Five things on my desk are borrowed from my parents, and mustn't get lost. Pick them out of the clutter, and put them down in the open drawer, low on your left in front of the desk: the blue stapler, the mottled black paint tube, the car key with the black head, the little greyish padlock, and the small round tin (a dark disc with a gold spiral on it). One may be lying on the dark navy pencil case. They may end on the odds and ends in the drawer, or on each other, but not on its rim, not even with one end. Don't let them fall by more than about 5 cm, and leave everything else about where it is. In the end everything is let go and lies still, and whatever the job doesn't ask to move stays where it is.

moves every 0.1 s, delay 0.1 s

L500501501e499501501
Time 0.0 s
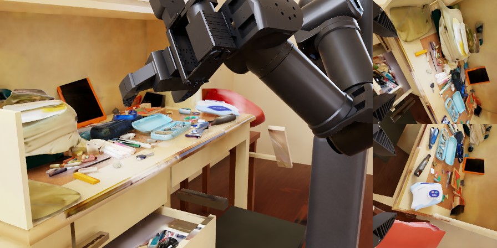C514 R591535641419557509512500599094e680539579 L472535428457559569585502552095e567541406

L498503505501501499500e498502502
L496507512503502498500e496505504
L494511518505502498500e493507507
L492514524506503497500e492510510
L491518530507504496500e489511512
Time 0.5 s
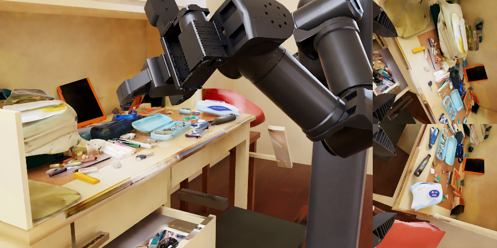C514 R591535641419557509512500599094e680539579 L470538433460557572587498550095e565543408

L490519537508505496500e486513515
L490520544509506495500e484514518
L489519552509507495500e481514520
L489518559509508495500e479513522
L491516565509510494500e477513524
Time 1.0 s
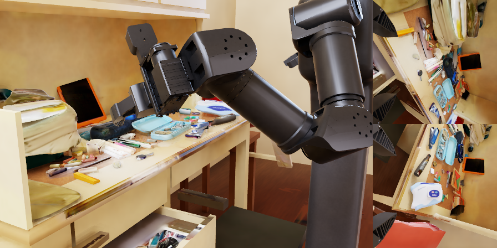C514 R591535641419557509512500599094e680539579 L465548455472549583590484540095e558549417

L494514572508512494500e474512527
L497511578507513495500e473511530
L501508583507513495500e473509532
L505504587506514495500e471506533
L511500590504516496500e469503534
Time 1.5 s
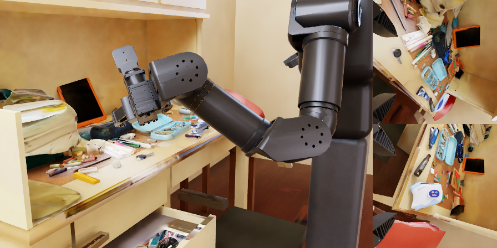C514 R591535641419557509512500599094e680539579 L464554492495539592594471518095e545554431

L517496590502518497500e468500536
L522495590501518498500e469497537
L528493588499518500500e470494538
L534493583497518501500e471491538
L538493578495518502500e471487537
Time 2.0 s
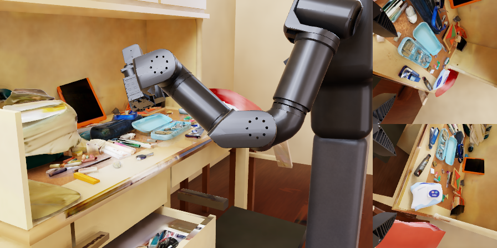C514 R591535641419557509512500599094e680539579 L475552537524538589594467489095e530553449

L540495571494518504500e472484536
L543497565492518506500e474482536
L543501556490516507500e476480535
L542504549489515509500e478478533
L539508541489514511500e480476530
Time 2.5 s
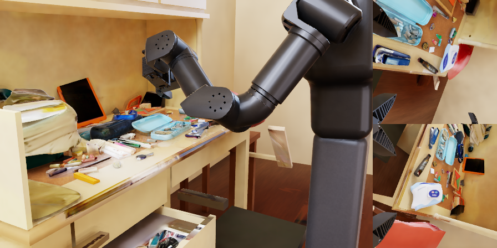C514 R591535641419557509512500599094e680539579 L496551569544552573590472466095e517545466

L535512533488513512500e482475529
L530515525487512512500e484474527
L523517519487510513500e486474525
L517518513488509514500e488475522
L511519508488508515500e490476519
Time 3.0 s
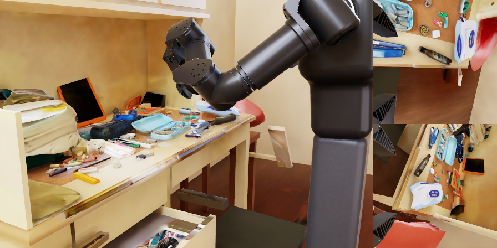C514 R591535641419557509512500599094e680539579 L511558583543575550586482453095e509532480

L505519503488506515500e491476517
L500517500489505514500e493477515
L496516498490504513500e494479513
L493514497492503512500e495481511
L491512496493503511500e496484509
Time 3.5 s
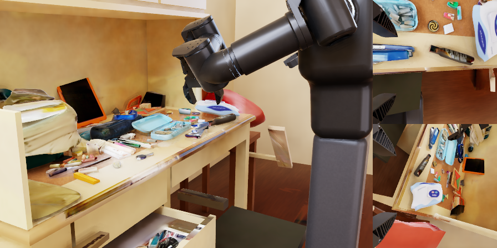C514 R591535641419557509512500599094e680539579 L512567583527591531584493447095e506522488

L491509496493502509500e497486508
L492507497495501508500e498489507
L493505497497501506500e499492504
L496503498498501503500e499495502
Le500498502
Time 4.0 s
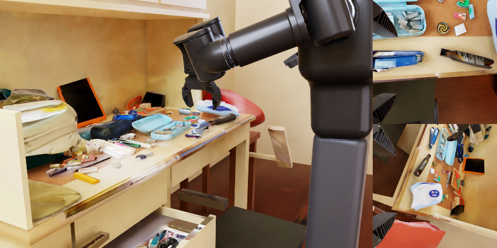C514 R591535641419557509512500599094e680539579 L508571582515596522583500445095e504516491

hold
hold
hold
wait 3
L497501496500497500466
L493503493500494500466
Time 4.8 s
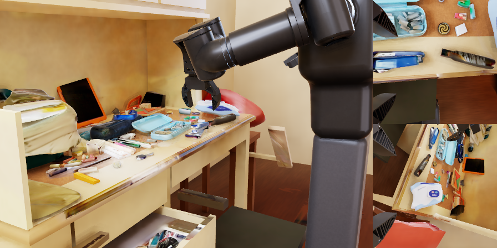C514 R591535641419557509512500599094e680539579 L508571581514597522584500445093e504516491

L490503491500493500470
L490502491500494500484
L494505496500496500500
L498510500
L501513502
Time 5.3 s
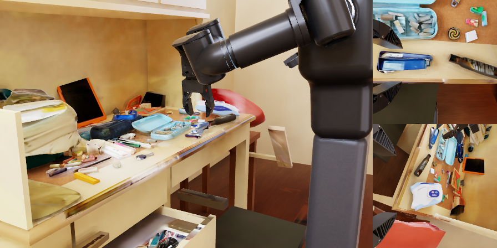C514 R591535641419557509512500599094e680539579 L505574578512597522588500453061e504518489

L501513502
L501512502
L501513502
L501511502
L500509502
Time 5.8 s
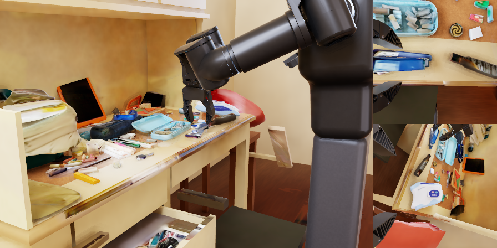C514 R591535641419557509512500599094e680539579 L505581579512597522588500453061e506521489

L500506502
L500505501
L500503501
L500502501
L499501501501500500460
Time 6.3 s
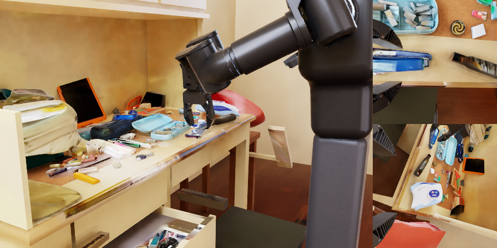C514 R591535641419557509512500599094e680539579 L505584580512597522588500453061e507523489

L499500501501500500460
L499499500500500500460
L498499500500500500466
L498499500500500500474
L499499500500500500474
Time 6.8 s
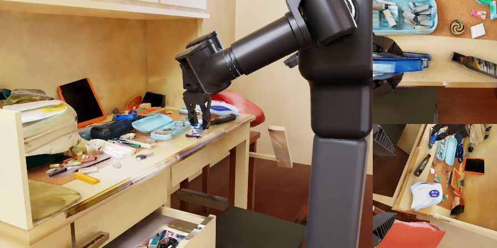C514 R591535641419557509512500599094e680539579 L506584580513597523588500452028e507523489

L499499500500500500474
L499493499
L499488499
L499490500
L500490500
L500488498
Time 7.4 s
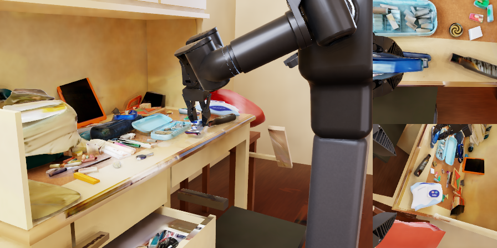C514 R591535641419557509512500599094e680539579 L505581580513597522588499453028e506522489

L499490500
L499490500
L500487499
L500490500
L500496500
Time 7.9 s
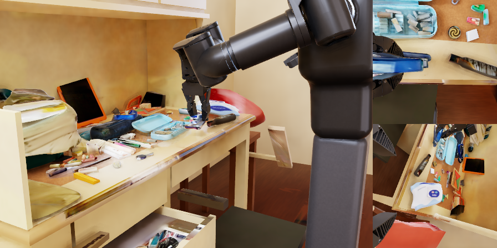C514 R591535641419557509512500599094e680539579 L505575579513597522588499453028e505519489

hold
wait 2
L499500497e499500497
L493501488e495500487
L485503475e491500473
L479504462e489500460
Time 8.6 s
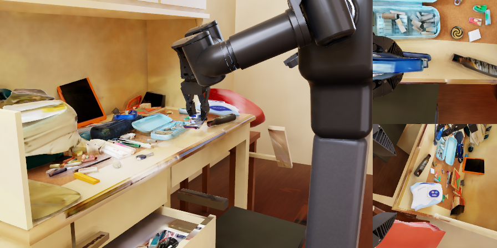C514 R591535641419557509512500599094e680539579 L503575575513597522588499452028e503518484

L478504451500500501490e489498449
L479503443e491495440
L483501437e495492435
L488500433500500501490e500489432
L495498433e506487433
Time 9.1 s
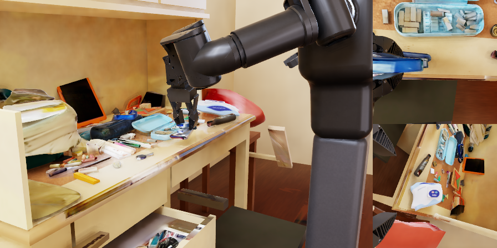C514 R591535641419557509512500599094e680539579 L492577547512597522588500453028e499515457

L502497435499501501490e512485436
L506496440e515483442
L511495448e517483450
L511495457499501500490e517485460
L511496469e514488472
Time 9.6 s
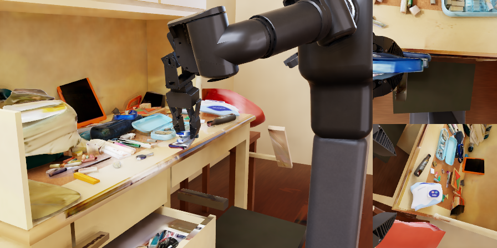C514 R591535641419557509512500599094e680539579 L494575517511597520588500452028e505508428

L507498482e508493484
L503499493e503497494
hold
hold
hold
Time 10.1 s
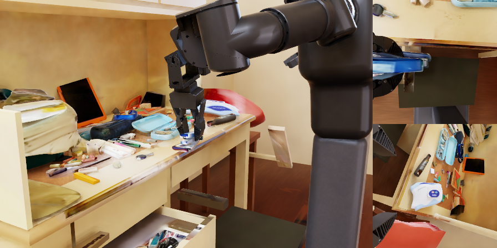C514 R591535641419557509512500599094e680539579 L496575510512597520588499452028e509505420

hold
L498503498500500502490e501499498
L492511491501501505490e507497489
L486520481503502507490e516493477
L485528470504502508490e525489468
L488531464505502509490e531485465
L496529462506502508490e534482465
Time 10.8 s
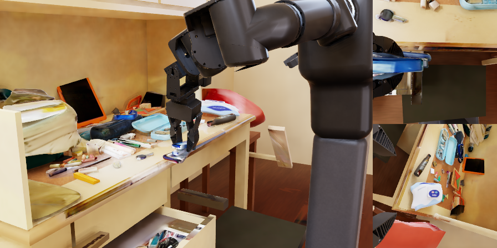C514 R591535641419557509512500599094e680539579 L490582503500596526585514449028e516501411

L503523463507501507490e536480468
L508517467507500505490e534480474
L511511474506500503490e527483481
L509507484504500502490e517489489
L504504493e507495496
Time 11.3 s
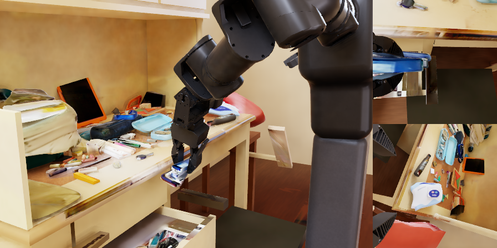C514 R591535641419557509512500599094e680539579 L491590488489592539582530451028e531492398

L502502498
hold
hold
hold
L496503499e499501501
L486512499501500503490e495505503
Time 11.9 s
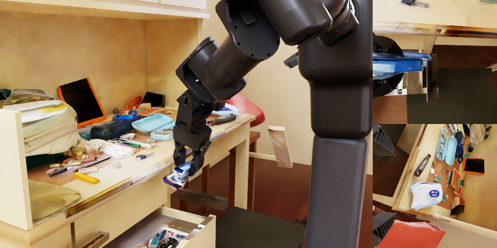C514 R591535641419557509512500599094e680539579 L491591487489591539582531451028e532492397

L476525498503501506490e490510506
L473538493503503506490e487515509
L475545488502503506490e486518510
L480547486502503506490e487520511
L488545486501504504490e490519510
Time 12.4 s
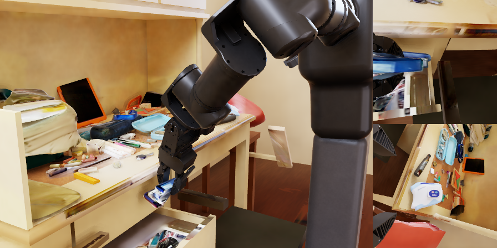C514 R591535641419557509512500599094e680539579 L479605485480587546575543450028e527497400

L495538486500503503490e493517508
L498524491501502502490e496511505
L500511496e499505502
L500503499
hold
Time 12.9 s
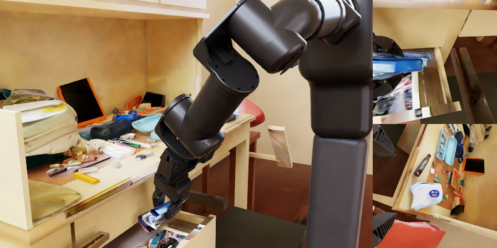C514 R591535641419557509512500599094e680539579 L476618481479585548571547448028e524503403

hold
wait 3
L499505503
L496509503
L495511502
L495511501
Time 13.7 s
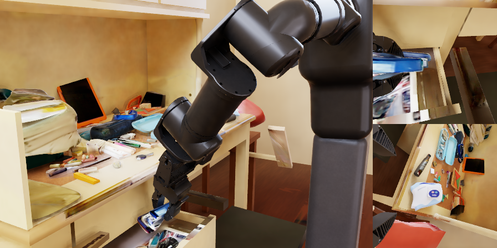C514 R591535641419557509512500599094e680539579 L475620482479585548571547448028e523505405

L498508501
L498507500
L497508500
L498507500
L498505500
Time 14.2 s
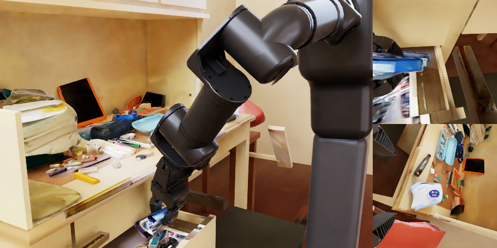C514 R591535641419557509512500599094e680539579 L474624483479585548571547447028e522508407

L498503499500500500518
L499501499500500500518
L499501499499500500516
L499501499499500500507
hold
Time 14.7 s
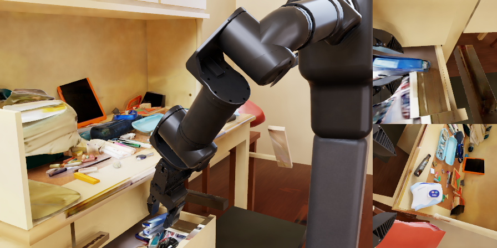C514 R591535641419557509512500599094e680539579 L473624483479585548571547447043e521509407

hold
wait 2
L503495498
L505490496
L504489495
L504489496
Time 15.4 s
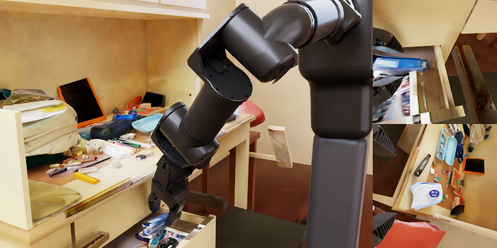C514 R591535641419557509512500599094e680539579 L475622483479585548571547447044e522507406

L504487496
L503488496
L501494498
L500498499
hold
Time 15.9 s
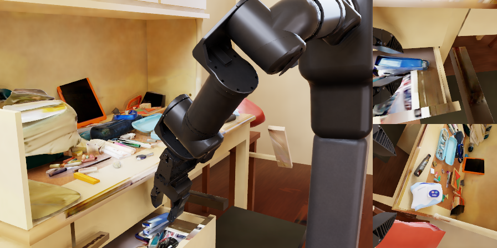C514 R591535641419557509512500599094e680539579 L476618481479585548571547447044e524503404

hold
L505492508501501498500e501497499
L522474528503506493500e501492498
L542450549506513488500e501487497
L559433557507519486500e503485495
L566427550506522488500e505486495
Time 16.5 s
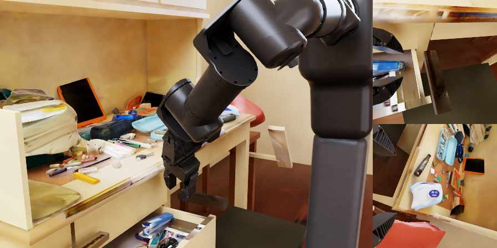C514 R591535641419557509512500599094e680539579 L490605494498585553569539440044e525501403

L561435536505521491500e505489495
L540456520504514495500e504493496
L516482508502506498500e502498498
L503496501
hold
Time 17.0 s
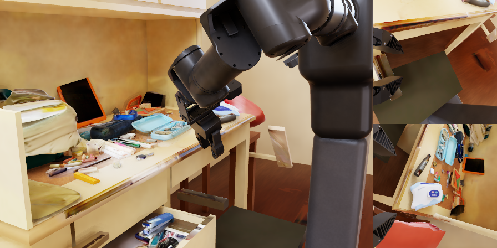C514 R591535641419557509512500599094e680539579 L510583506521581555557536426044e526496401

hold
hold
L500500503e498501501
L498500512502499499500e493505505
L495499525504498497500e486510512
L493499536505498495500e479514519
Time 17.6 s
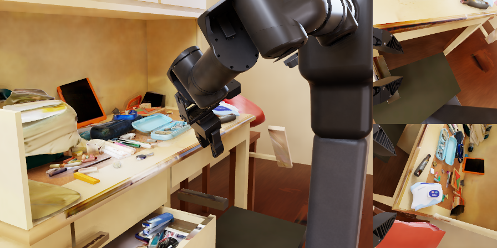C514 R591535641419557509512500599094e680539579 L510583510522579557558536427044e524498403

L492499547506498495500e473517527
L492498556506498494500e469517534
L493497563506498493500e466517542
L494496569505498494500e466514550
L498495573503498494500e467509557
